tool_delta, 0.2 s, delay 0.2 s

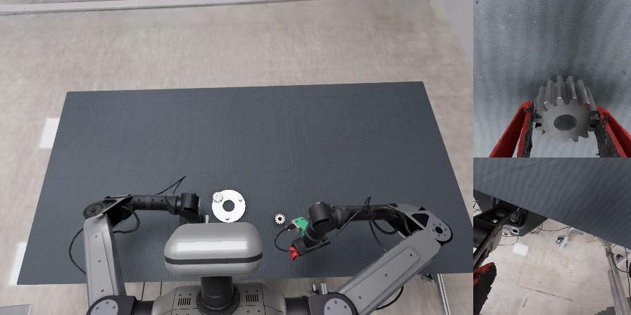R 223 1023 95, -2 96 -29, 92 13 37, 97. L -168 1165 203, 0 99 -12, 100 0 4, 42. Camera 1205, -1 92 40, 100 1 0

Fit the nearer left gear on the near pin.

L519574447500501502483
